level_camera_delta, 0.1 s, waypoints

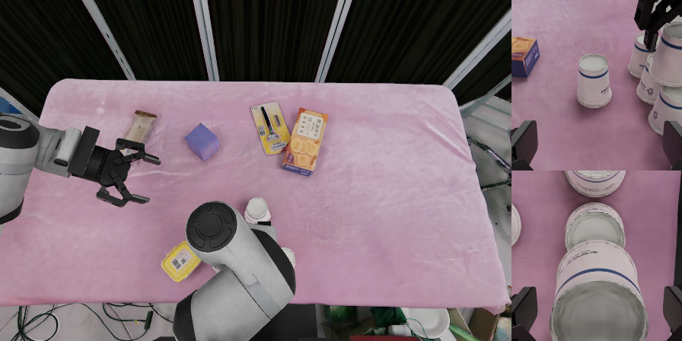R -36 718 69, 6 100 -2, 0 -2 -100, 85. L -233 647 229, 85 50 -14, -16 0 -99, 85. Camera 863, 1 93 37, 100 -1 0

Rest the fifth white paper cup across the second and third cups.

R500441510501500501499 L500500500500500500501
